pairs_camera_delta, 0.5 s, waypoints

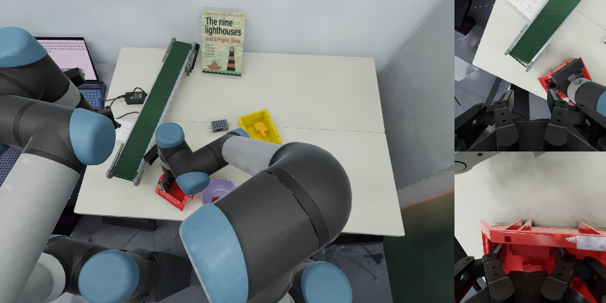R -182 105 934, -11 52 85, 54 -69 49, 64. L -320 -30 659, 4 45 89, 91 -39 15, 48. Camera 931, 1 -41 -91

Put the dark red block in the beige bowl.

R: position x=+1 y=+2 z=+5 rotation rx=-0.1 ry=+0.1 rz=+0.1 grip=-1 | L: position x=+0 y=+0 z=+0 rotation rx=+0.0 ry=+0.0 rz=+0.1 grip=-1
